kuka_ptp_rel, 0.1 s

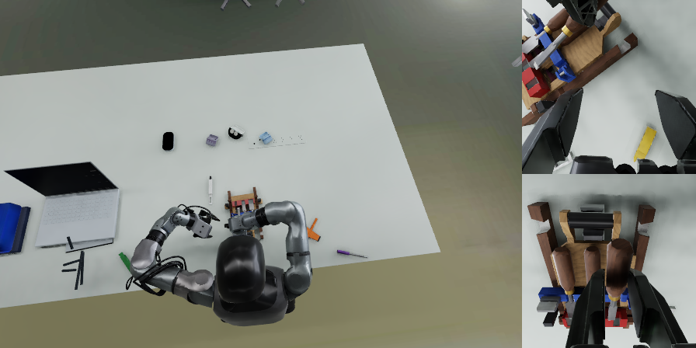R joints -117 -24 103 -11 1 2 61, 206 34 77, 8 0 -100, -9 100 0, 17. L joints -75 85 -86 3 -31 -36 -62, 213 138 90, -16 -63 -76, -83 51 -25, 62. Camera 24 -35 1083, 38 -3 -93, -7 -100 0

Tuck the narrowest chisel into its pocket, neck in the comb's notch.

R: PTP_REL {A1 0.10, A2 0.35, A3 0.06, A4 0.73, A5 0.05, A6 -0.60, A7 0.03}
R: GRIP(0.0)
L: PTP_REL {A1 0.02, A2 0.03, A3 0.00, A4 -0.09, A5 0.02, A6 0.03, A7 0.04}
L: GRIP(63.0)
